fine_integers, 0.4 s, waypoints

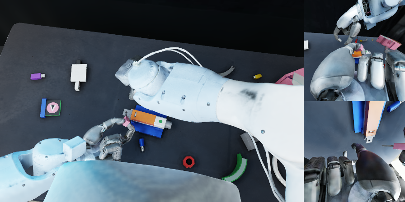R 489 71 60, 0 -3 -100, -92 -38 1, 29, tips -53 -74 198, -50 -109 198, -27 -76 98, -7 -80 92, 11 -87 83. L 364 66 116, 79 -58 19, -44 -76 -48, 9, tips -42 88 192, -43 105 193, -22 76 100, -3 78 94, 16 85 83. Camera 201 -15 773, 33 2 -94, 5 -100 0
48863,7085,6008,25927,-17308,186,2928,-5335,-7414,19766,-4957,-10898,19776,-2729,-7561,9808,-709,-7982,9228,1064,-8743,8335,36413,6567,11576,16299,-10504,23452,868,-4198,8793,19157,-4334,10522,19254,-2210,7580,9961,-272,7782,9445,1575,8473,8341

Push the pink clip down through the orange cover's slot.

48906,7070,6023,25928,-17319,186,3148,-5329,-7431,19760,-4942,-10864,19764,-2729,-7561,9808,-709,-7982,9228,1064,-8744,8335,39606,5158,10312,21594,-4148,19096,0,-4200,8788,19161,-4333,10519,19252,-2207,7577,9964,-272,7782,9445,1575,8473,8340
